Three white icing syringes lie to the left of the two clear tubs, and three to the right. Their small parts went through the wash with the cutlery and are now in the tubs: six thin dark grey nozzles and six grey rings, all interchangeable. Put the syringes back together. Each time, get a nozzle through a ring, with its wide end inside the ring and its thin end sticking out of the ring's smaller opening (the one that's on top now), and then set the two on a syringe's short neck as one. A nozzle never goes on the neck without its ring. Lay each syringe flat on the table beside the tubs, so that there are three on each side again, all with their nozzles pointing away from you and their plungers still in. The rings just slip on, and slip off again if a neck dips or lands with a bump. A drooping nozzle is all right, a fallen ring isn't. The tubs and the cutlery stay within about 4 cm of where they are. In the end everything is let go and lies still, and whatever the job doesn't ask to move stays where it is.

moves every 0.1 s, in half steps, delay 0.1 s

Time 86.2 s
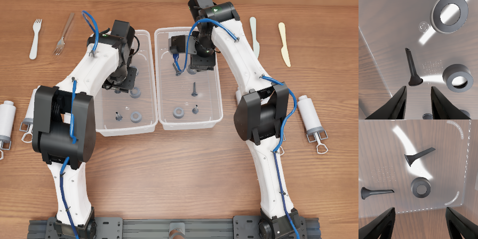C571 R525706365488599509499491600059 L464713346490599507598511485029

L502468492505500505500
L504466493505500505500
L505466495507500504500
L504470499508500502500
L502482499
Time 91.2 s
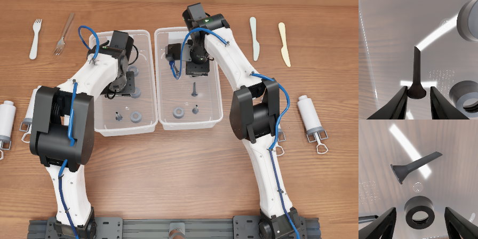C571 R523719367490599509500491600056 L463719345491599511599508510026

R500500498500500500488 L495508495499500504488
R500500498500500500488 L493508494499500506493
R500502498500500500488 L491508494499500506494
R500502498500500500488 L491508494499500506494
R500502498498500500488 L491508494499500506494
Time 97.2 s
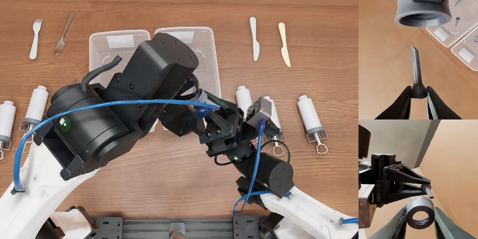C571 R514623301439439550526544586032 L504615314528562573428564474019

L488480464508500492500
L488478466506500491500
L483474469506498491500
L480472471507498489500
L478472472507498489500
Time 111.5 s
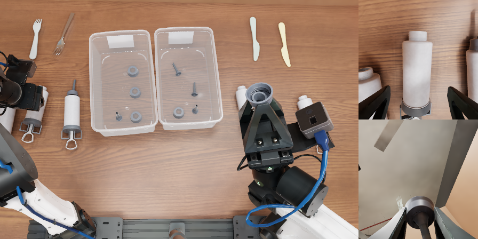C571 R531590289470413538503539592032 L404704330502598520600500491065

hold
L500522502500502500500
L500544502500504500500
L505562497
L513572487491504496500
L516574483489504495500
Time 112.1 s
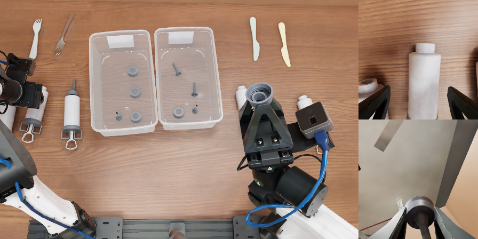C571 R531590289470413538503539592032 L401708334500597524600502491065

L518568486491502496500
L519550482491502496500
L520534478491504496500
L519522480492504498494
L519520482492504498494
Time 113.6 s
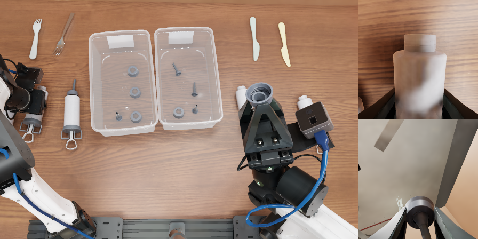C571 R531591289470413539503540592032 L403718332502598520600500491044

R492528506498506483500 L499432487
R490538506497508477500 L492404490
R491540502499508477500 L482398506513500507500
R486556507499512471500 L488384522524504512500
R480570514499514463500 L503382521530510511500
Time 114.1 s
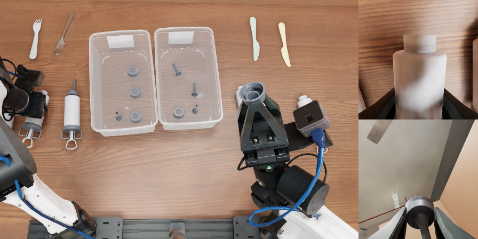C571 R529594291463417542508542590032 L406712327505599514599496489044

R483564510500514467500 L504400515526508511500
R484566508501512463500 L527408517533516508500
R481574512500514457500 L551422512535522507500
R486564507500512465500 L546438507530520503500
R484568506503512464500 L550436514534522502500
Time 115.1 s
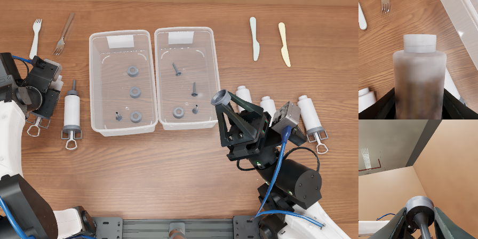C571 R523620299436447556541538583032 L423690330503587549593516466044

R488594514505510448500 L578440511542534504500
R488596516505508446500 L578442511543534502500
R490596516503506445500 L578442509543534502500
R492596515503506445500 L579442507543534502500
R494590515505504448500 L579442505542534504500
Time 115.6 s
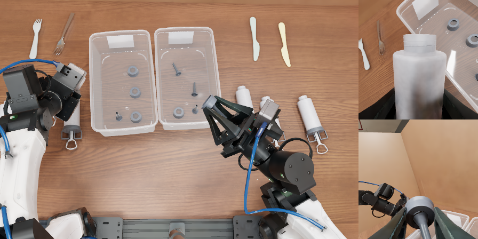C571 R521639304425474562556525579032 L439682333513571569582531453044

R496580516506502448500 L578442502542534504500
R498574516504500450500 L578444500542534504500
R499558514505498454500 L578444500542534504500
R499528512511498464500 L579446499540534504500
R502516511513496470500 L577448496540534504500
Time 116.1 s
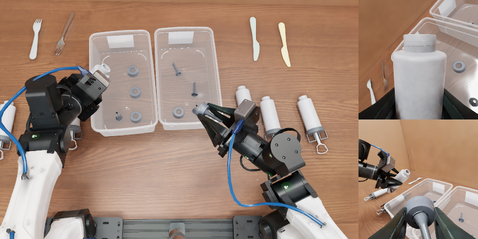C571 R520658308422505563563512577032 L455674335527551582569549447044

R502506507511498480500 L578450494540534504500
R503502505510498486500 L580452491540536504500
R501494502510498492500 L583458487540536504500
R501492502509498496500 L584464485541536502500
R501492502507498498500 L587478482537536499500
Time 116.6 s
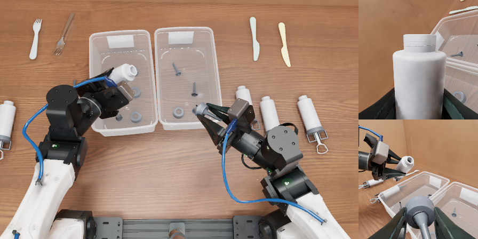C571 R521660309423512562563503578032 L472667334545528585555566449044

R502492500507498498500 L587496482531534499500
R502490500507500498500 L562508484516526500500
R502490500506500499500 L560508482515522499500
R502490500 L567498479521522497500
R502494500 L569500478521524497500
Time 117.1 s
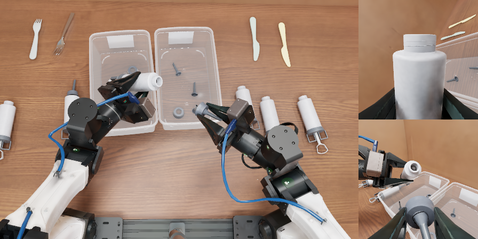C571 R521660309423512562563502578032 L489666331562510578546576453044

R500494500 L559506479513516499500
R500494500 L548500481509510498500
R500496500 L541490483511506498500
L527490492509502498500
L512492501506498499500
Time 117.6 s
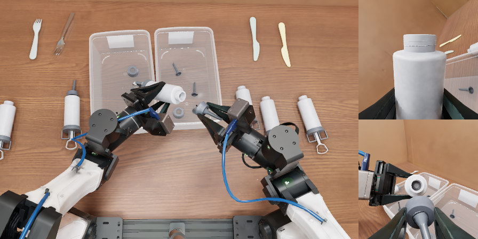C571 R521660309423511562563501578032 L502668325572503569540579454044

L508488502504496499500
L506486499504494499500
L509484496504496499500
L507482498505494497500
L505480497505494497500
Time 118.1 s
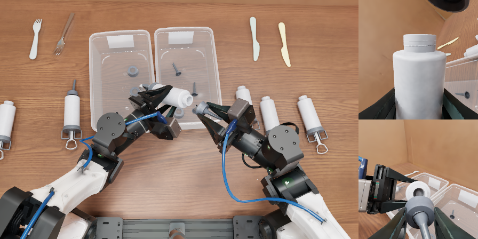C571 R521660309423511562563501578032 L506669323573504568539579454044

L505478497505494497500
L502476499505494497500
L498474501505496497500
L493474504505496497500
L493472504507496496500
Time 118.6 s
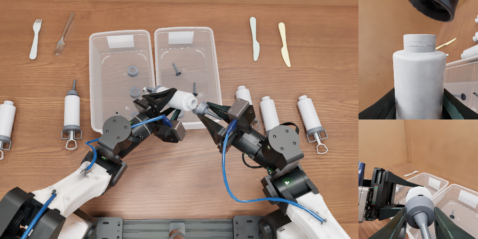C571 R521660309423511562563501578032 L508669322573505569539579453044

L492470506507496496500
L493472504507496496500
L495474505507496496500
L497482505
L499488506
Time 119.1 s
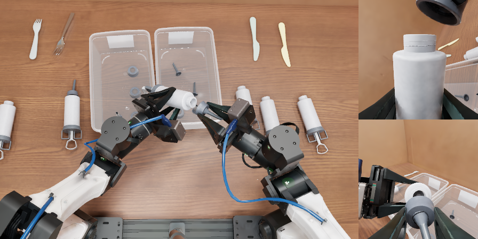C571 R521660309423511562563501578032 L508667322572503570540580455044

L499488504
L501490502
L501492502
L501492502
L501494502
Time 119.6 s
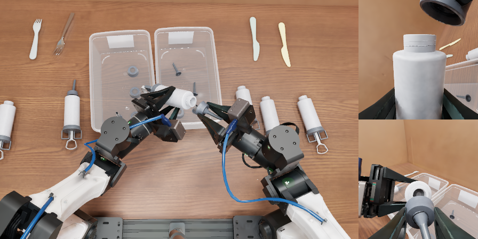C571 R521660309423511562563501578032 L508667322571502570541580456044

L502494500
L502494500
L501494502
L501494502
L500496502
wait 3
L505500497500504498500
L507502496501506496500
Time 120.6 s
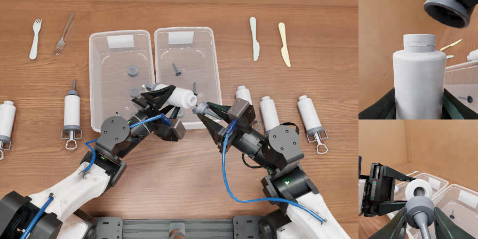C571 R521660309423511562563501578032 L508666322571501570541580457044

L515504489499506498500
L522514485494504501500
L525516483493504502500
L520514486493502502500
L510512494
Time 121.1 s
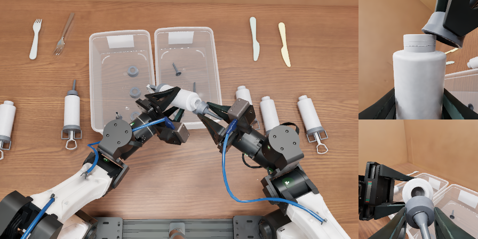C571 R521660309423510562563501578032 L511664320573498568542580457044

L510510494
L510510492
L511514490
L511518490
L511522488
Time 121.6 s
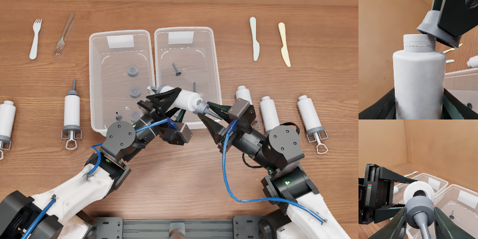C571 R521659310423510563563500578032 L511664320571499570543580458044

R499504498 L512526486496504501500
R499508498 L514534485493506502500
R499510498 L512538484493506504500
R497510497 L513540482491506504500
R497510497 L511540482491508504500
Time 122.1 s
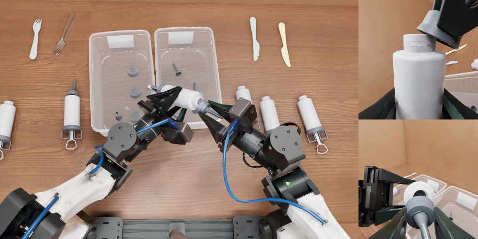C571 R521658310423509563564500577032 L512663321570496572545580461044

R497510497 L511538482491508504500
R499510498 L511540482490508506500
R499510498 L511540482490508506500
R499508498 L511536482492508506500
R498506500 L510526486495508505500
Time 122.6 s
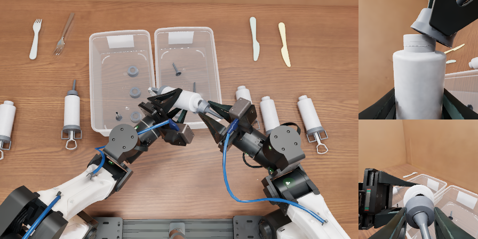C571 R521659310423510563564500577032 L512665320570498571544580459044

R500506500 L504512493498506501500
L503508497
L503506495
L503506497
L501506496
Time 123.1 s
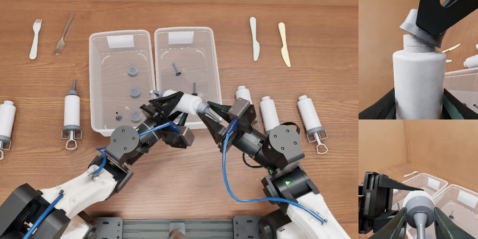C571 R521659310423510563563501578032 L513667319571499570544579457044

L503506497
L503504497
hold
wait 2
L500498498506502510500
L500494500512504517500
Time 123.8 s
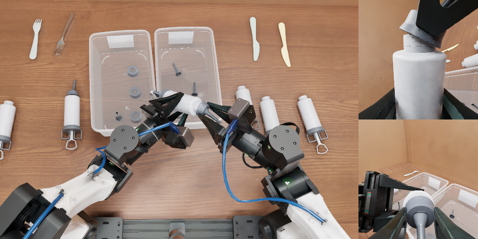C571 R521660309423511562563501578032 L513668319572500569543579456044

L498486501519504525500
R501488502 L499474504524506528500
R501484502 L501468506528506529500
R501484502 L502466507530506530500
R500484502 L503464505530506528500
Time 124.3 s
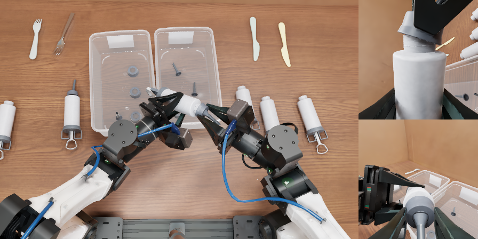C571 R521662309422513562562502578032 L512668319573506568529587460044

R500486500 L505464503530506528500
R502486500 L505464503529506526500
R501486502 L505464503527506523500
R500486500 L503464503524506520500
R500488500 L501468504520504519500
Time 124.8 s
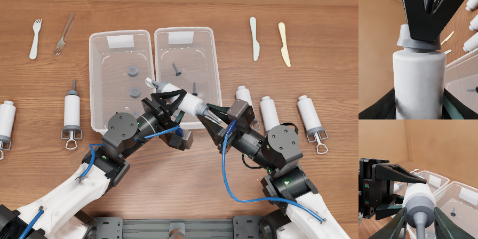C571 R521661309422512562562502578032 L513665319575510565513595471044

R501488502 L497472505514502510500
R501490502 L492480508510498502500
R500492502 L492484508
R501492502 L492486508
R501496504 L492488508
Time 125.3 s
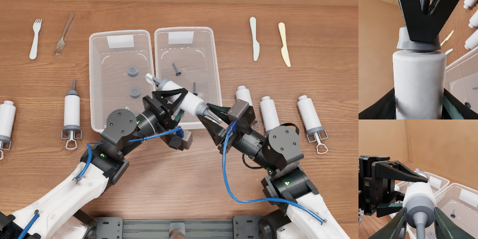C571 R521660309422511562562501578032 L513663319576510564508596475044

R501496504 L492488508
R501498502 L492490508
R501498502 L492490508
R501498502 L492490508
L494490507
L497492505
L497494505
R501504502 L497496505
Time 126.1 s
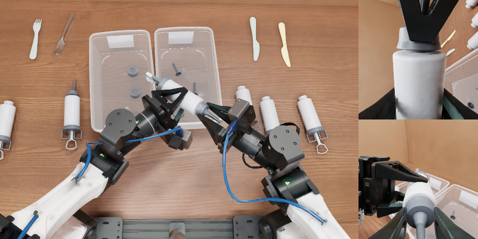C571 R521659309422510562562501578032 L513662319576509564508597477044

R501504502 L497496505
L497498505
L497498505
R500504500 L497498503
R500504500 L497498503
L497498503
R500504500 L497498503
L497498503
hold
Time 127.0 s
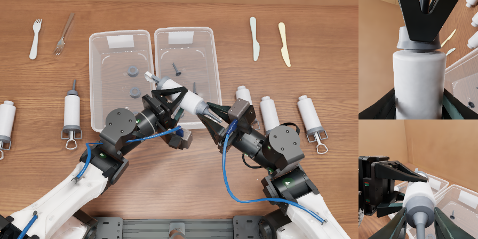C571 R521659309422510562562501578031 L513662320576509564508597477044

R498504500498498500529
R498504500498498500529
R499510498497498497516 L500494502
R499524496493498496500 L500492500
R499524496493498496500 L500492500
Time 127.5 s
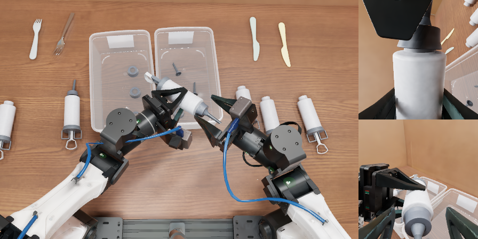C571 R521657310423508563563499578060 L512662320576511564507597476044

R497520495495498497500 L500494500
R517520481 L495492503496500493500
R537518468 L492492508493500488500
R554514457498498500500 L485490511488500483500
R554514449498496501500 L483492512484502480500
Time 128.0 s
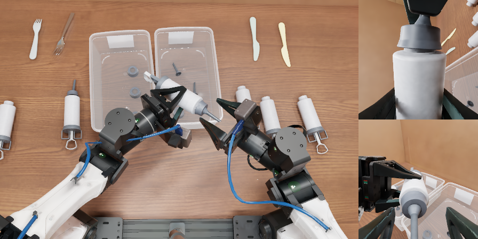C571 R526658308425511565565501576060 L512661320575509565510596476044

R536524461487500501500 L485498511482504479500
R520530476477502503500 L487500511480504479500
R507532498468510505500 L487508509478504480500
R505528514464520506500 L485510511476504480500
R504516526463526508500 L474512512473500477500
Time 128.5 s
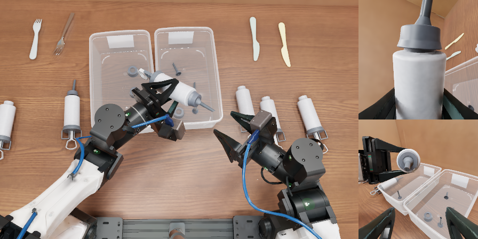C571 R533663303428520566569511572060 L508658323576503565523592469044

R503508532461532507500 L461516515467498475500
R502508535461534507500 L442522517461492474500
R501508537463536508500 L428526515457486475500
R505502530476530506500 L447524506465490481500
R504502528476530506500 L444522501469490484500
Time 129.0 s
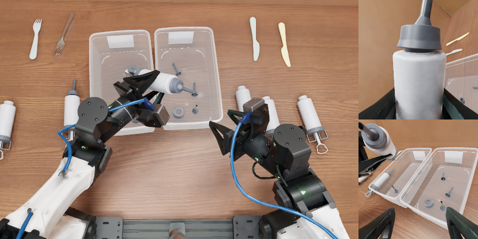C571 R532669308439538569579529554060 L497658328570504571539581457044

R500506527474528506500 L434528502466486486500
R498498524478526505500 L435526505468486486500
R498502524478528505500 L434522502470484487500
R496502526476530506500 L429526503468482488500
R494502523478528507500 L435518505474482489500
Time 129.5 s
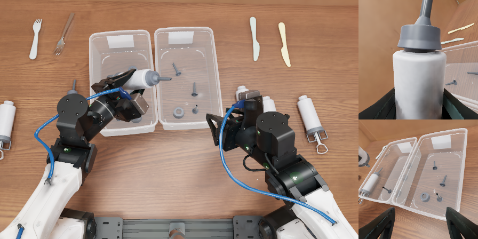C571 R531673311450552569586536535060 L483662331561514578551568447044

R494502523478528507500 L433510506478482488500
R492504525476530505500 L428506507478480488500
R492502523478528505500 L436498509482482489500
R492504525480530505500 L436496509482482489500
R490506524478532505500 L432500510480480489500
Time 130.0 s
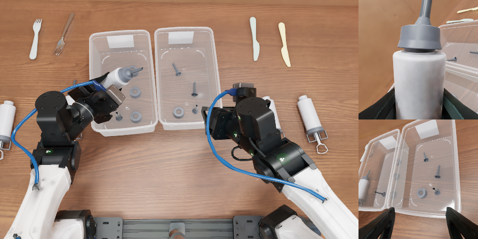C571 R529676315461564566590540514060 L467669332548528583563555445044

R490504522480530505500 L438500510482482489500
R488506524480532505500 L440506510482482489500
R488508524478534505500 L434518509479480487500
R487506521482530506500 L442524509479484487500
R487508521482532506500 L442528509477482486500
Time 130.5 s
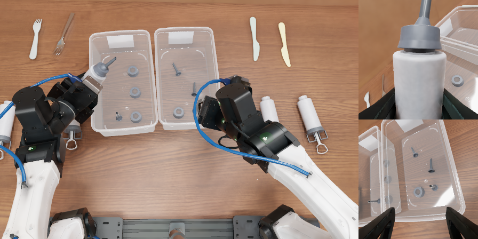C571 R527680319472575560591540491060 L453672333536538585575543450044

R485510521480534505500 L438528508475482486500
R485508521483530504500 L445524507479484487500
R485510521483532504500 L440526508479482487500
R484512523481534504500 L436530507477480486500
R485510521485530503500 L443526507479482487500
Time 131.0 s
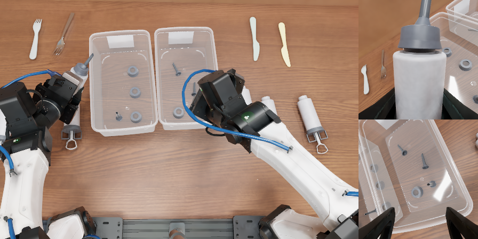C571 R525684322483584551588537469060 L440679334527550582584529455044

R483514520483532502500 L439530506478480488500
R481514518481534502500 L433534506474476488500
R481512518485530503500 L439532506478478490500
R481518518485534503500 L435536505475478492500
R479520520481538502500 L429540503469476492500
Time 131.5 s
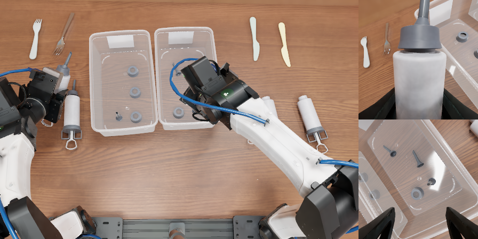C571 R522688325492591540580530449060 L428687334519562576592516464044

R481516518485532503500 L439532504475480494500
R479520518485534503500 L437536503474478496500
R478522515481538502500 L434542500468476496500
R480518514485530503500 L444536501474480498500
R477526511483532502500 L443542498469480499500
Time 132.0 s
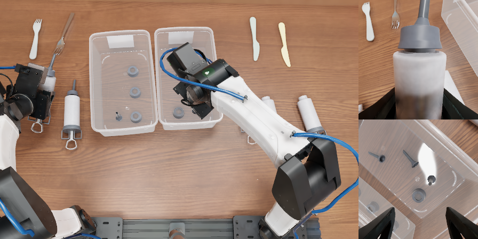C571 R519692328501596528568520430060 L416694334512576564596506474044

R475528510479536503500 L437546495464478497500
R468536513477542503500 L433558498459476498500
R467544508473546502500 L435566495459476500500
R468546503473548502500 L454564493462482503500
R467544502474550504500 L467560492466488504500
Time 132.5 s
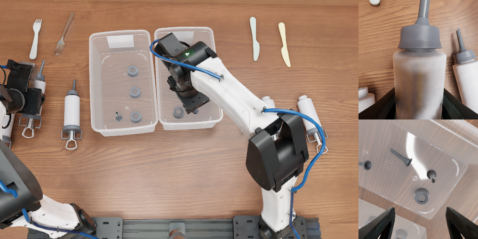C571 R515698331508599511550506414060 L406704334506589544599500485044

R468542496475548502500 L479554493468492503500
R471540493477542503500 L489548495472496504500
R475532492483534502500 L495540497479498503500
R480528489485530501500 L500534498481498502500
R482522489487526501500 L500530498484498500500
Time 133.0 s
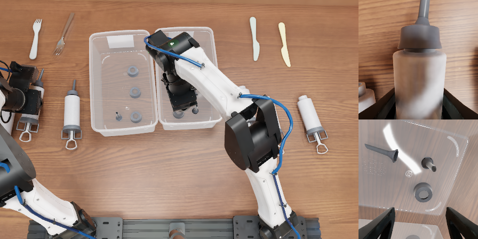C571 R510705331509599494528492404060 L402713332502596529599501490044

R483522492490520500500 L500528498485498501500
R490518491492514500500 L502528499488500499500
R494514492494510501500 L505528497488500499500
R496508493494506499500 L505524497488500497500
R495508495496504499500 L505524497490500498500
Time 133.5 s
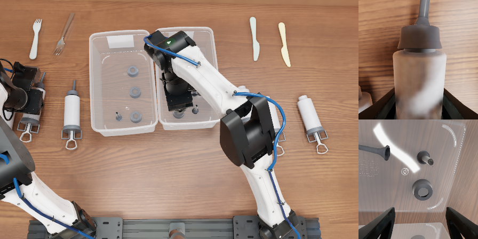C571 R508707330508599490519488403060 L402716332501597523599501490044

R495510495 L504524499492500498500
R497510495 L504520499
R497510495 L506518499
R499508498 L506514501
R499504498 L506514501
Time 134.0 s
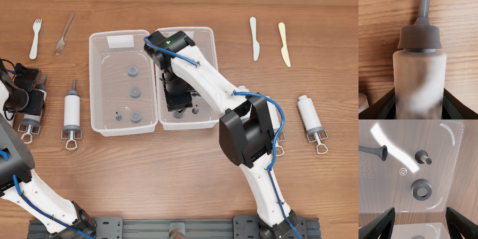C571 R508707330508599488517487402060 L402717332501598521599501490044

L504514501
L504514501
L504512501
L505510497
L505510497
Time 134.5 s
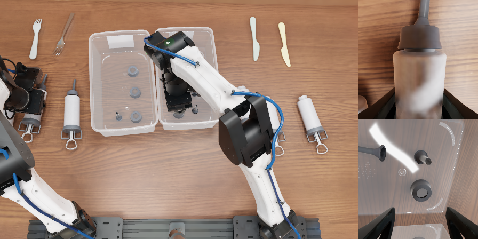C571 R508708330508599488517487402060 L402718332501598520600501490044

L505510497
L505510497
L505508495
L505508495
L505508495
L505508495
L505508495
L505508495
L505504495
L505500495
L503500495499500498521
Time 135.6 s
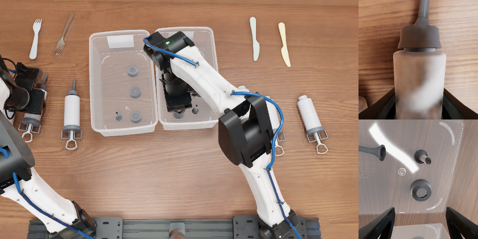C571 R508708330508599488517487402060 L402718333501598520600501490044

L503500497499500498521
L502496499500500498513
L500484502
L500484502
L500484502
L499462498
L498442493
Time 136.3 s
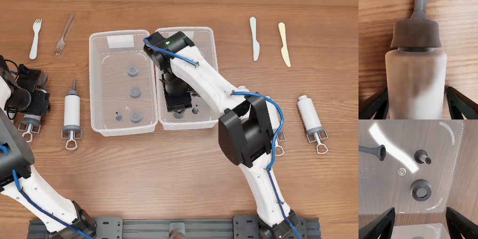C571 R508708330508599488517487402060 L403720332502598517599500490064

L494410492508500502500
L486380499513500507500
L494366507516502510500
L506368508516502512500
L532392504510502509494
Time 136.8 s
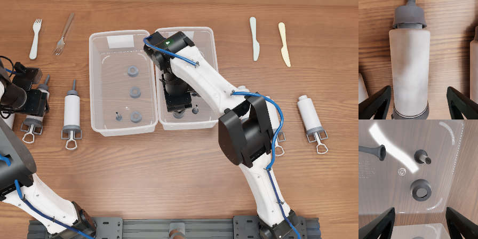C571 R508708330508599488517487402060 L406709327506599512599495490064

L549410502506502510494
L555422503504502509488
L555428501503500511488
L555430501503498511488
L560434500503498511488
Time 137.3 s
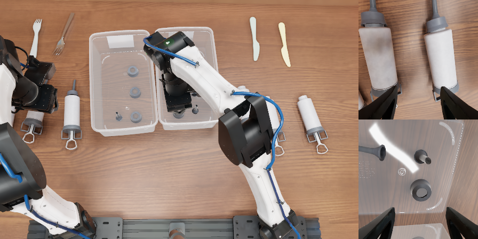C571 R508708330508599488517487402060 L420699325508599507599493485047

L561438503503498511488
L564442501503498511488
L564444501503496511488
L564450499503496511488
L564454499504496509488
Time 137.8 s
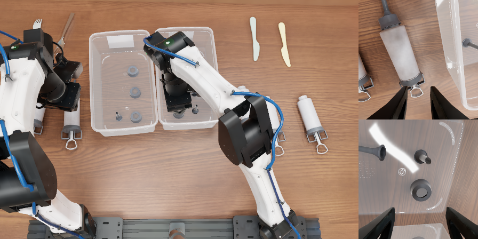C571 R508708330508599488517487402060 L437694322507600498598493482025

L564458497502496509488
L564470497502496509490
L566484500500496510493
L548490499500494508495
L531508499498494510500
